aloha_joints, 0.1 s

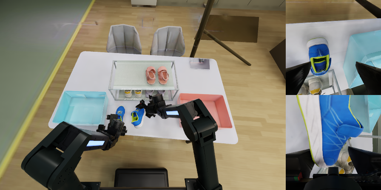R joints 21 137 71 15 -36 58, 415 17 110, 22 74 -63, 36 54 76, 61. L joints -24 112 32 14 -26 -15, 297 194 113, 45 25 -86, 2 96 29, 83. Camera 151 -1 859, 45 -1 -89, -2 -100 0
[-0.418, 1.961, 0.561, 0.249, -0.459, -0.264, 0.99, 0.372, 2.397, 1.244, 0.260, -0.630, 1.018, 0.72]

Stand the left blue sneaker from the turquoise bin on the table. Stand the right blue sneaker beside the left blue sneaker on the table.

[-0.316, 2.149, 0.394, 0.867, -0.245, -0.212, 0.99, 0.489, 2.558, 1.397, 0.405, -0.516, 0.837, 0.24]
